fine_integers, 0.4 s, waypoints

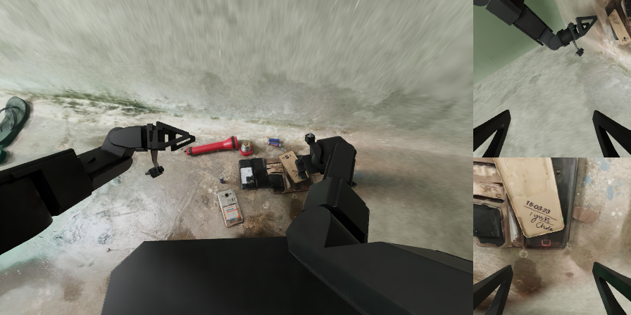R 529 -249 96, 0 -2 -100, 17 -98 2, 88. L 554 146 300, 1 -100 -2, 49 2 -87, 92. Base. Camera 222 22 766, 49 -1 -87, -3 -100 -1
52901,-24933,9587,31138,2700,-41,8789,55443,14565,29993,4980,19493,-19095,9194,0,0,0

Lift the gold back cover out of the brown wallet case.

52915,-24930,9615,31090,2837,-99,8854,55460,14614,29984,5055,19632,-19019,9228,298,-1760,390
